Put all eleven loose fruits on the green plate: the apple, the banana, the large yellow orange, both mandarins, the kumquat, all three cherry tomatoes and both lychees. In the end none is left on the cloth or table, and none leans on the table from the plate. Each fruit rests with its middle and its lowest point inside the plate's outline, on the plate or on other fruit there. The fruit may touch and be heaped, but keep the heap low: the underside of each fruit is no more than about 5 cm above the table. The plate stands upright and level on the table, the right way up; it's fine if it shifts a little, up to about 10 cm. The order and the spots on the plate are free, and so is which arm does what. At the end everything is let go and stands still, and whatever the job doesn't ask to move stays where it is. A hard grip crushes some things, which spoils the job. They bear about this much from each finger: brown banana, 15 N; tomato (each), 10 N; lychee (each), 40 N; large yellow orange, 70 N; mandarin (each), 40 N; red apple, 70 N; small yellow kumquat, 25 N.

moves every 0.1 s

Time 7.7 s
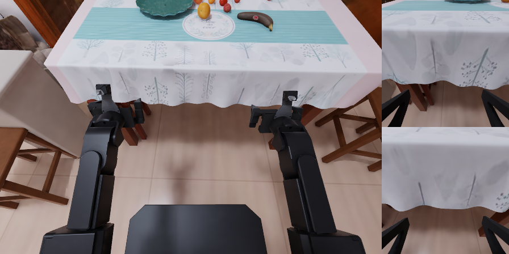C559 R566618338500538593600498500100e577612218 L449613340499534594600500501099e439612220

R500493500e500493500 L500493500e500493500
R501487500e500486500 L499487500e499485500
R501480500e500479500 L499480500e499479500
R501474501e499474500 L499475500e500474500
R501471500e499470500 L499471500e499469500
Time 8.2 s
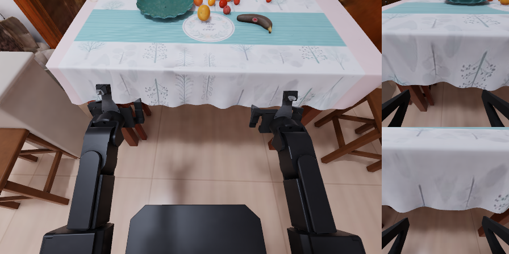C559 R566618338501538593600498500100e577612218 L449612340499534594600500501099e439612220

R501467500e500466500 L499467500e499465500
R501463501e500462500 L499462500e500462500
R501458501e499458500 L500458501e500458500
R500453502e499454499 L500456502e500454500
R500451502503500500500e499450499 L500456502e500450499
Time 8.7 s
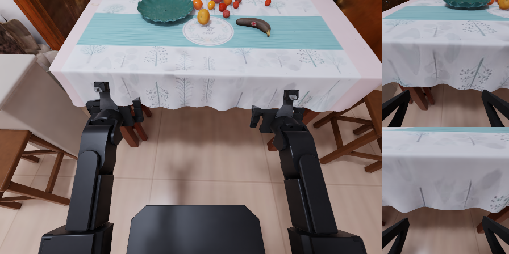C561 R565613334501541591600498500100e577608214 L448606335498535594600500502099e439608215

R500451503503499500500e499446499 L500455503e501446499
R499451503503499500500e498442498 L500456502e501442497
R500451503503499499500e497438497 L500456502e502438496
R499451503504499499500e496434496 L500455502e502434495
R499458503504499500500e496437495 L500462503e504437494
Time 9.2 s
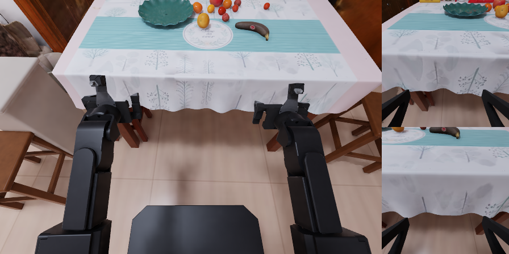C560 R563608336501540592600498500100e575608217 L445601337499535594600500502099e435608219

R498466502e495440494 L500469503e504440493
R499464501e495436494 L499469501e505436492
R499469501e495439493 L499473501e505439492
R499464501e494435493 L499469501e505435492
R499468501e494438493 L499472501e505438491
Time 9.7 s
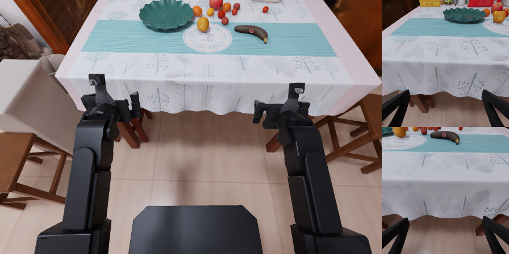C560 R565606337500540592600498501100e578606218 L447598337498534594600500502099e438606219

R499463501e494435493 L499468501e505434492
R499466501e494438494 L499471501e505437492
R499469501e494441493 L499473501e505440491
R499465501e494437494 L499470501e505436492
R499469501e494440494 L499473501e505439492
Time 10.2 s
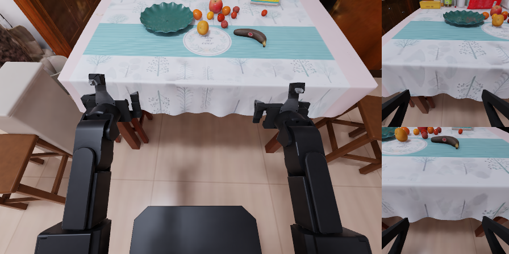C560 R563607335501539592600498500100e575608216 L445600337499534594600500501099e434608219

R499465501e494436494 L499469501e505435492
R500468501e494438493 L499472501e505438492
R499463501e494435493 L499468501e505434491
R500466501e494437493 L499471501e505437492
R499469502e494441493 L499473502e505440492
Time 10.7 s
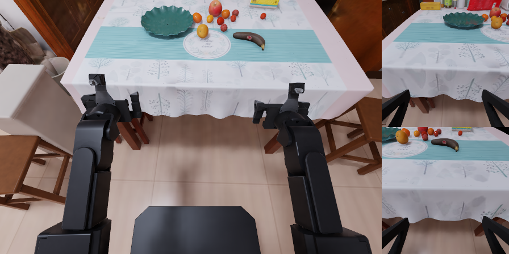C560 R565609335500539592600498500100e578609216 L447602336498534594600500502099e437610218

R500465501e494437493 L499469501e505436492
R499470501e494440494 L499473501e505439492
R500465501e494436493 L499469501e505435491
R499468501e494438493 L499472501e505438492
R499464501e494435493 L499467501e505434492
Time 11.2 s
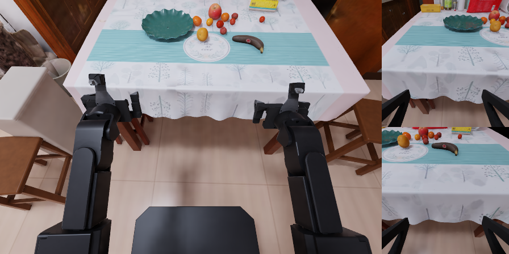C560 R563606334501540592600498499100e575607216 L445599337499534594600500501099e434607219

R499466501e494438494 L499471501e505437492
R499469501e494441493 L499473502e505440491
R499465501e494436493 L499470501e505436492
R500469501e494440494 L499474501e505439492
R499465501e494436493 L499469501e505435492
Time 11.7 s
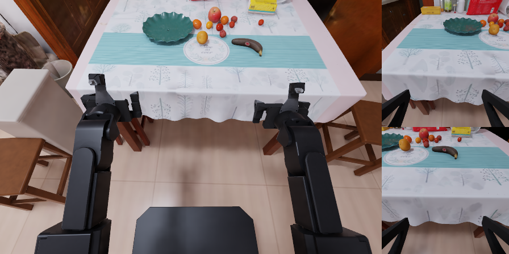C560 R567607330501539592600498500100e579607212 L450600332499534594600500501099e439608214

R500468501e494438494 L499473501e505438492
R499464501e494435493 L499468501e505434492
R500467501e494437493 L499471501e505437492
R499469501e494440493 L499474502e505440492
R500469501e494440493 L499474501e505440492
